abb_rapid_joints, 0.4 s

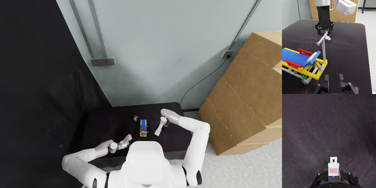R joints 95 37 -123 -80 6 -16 57, 438 -201 56, -5 8 -100, 58 81 4, 23. L joints -63 60 112 -106 -52 -19 -8, 334 31 91, 31 -89 -34, -94 -33 0, 24. Camera -58 14 1181, 67 -3 -74, -7 -100 -3
T_ROB_R: MoveAbsJ [95.3,36.6,-123.3,-79.5,5.9,-16.0,56.7], vmax, fine, tool0;
T_ROB_R: g_MoveTo 23.0;
T_ROB_L: MoveAbsJ [-62.6,60.5,112.3,-105.9,-51.5,-18.6,-8.4], vmax, fine, tool0;
T_ROB_L: g_MoveTo 23.9;

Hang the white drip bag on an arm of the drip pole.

T_ROB_R: MoveAbsJ [92.3,41.2,-119.5,-74.8,17.8,-23.8,56.3], vmax, fine, tool0;
T_ROB_R: g_MoveTo 11.4;
T_ROB_L: g_MoveTo 23.6;
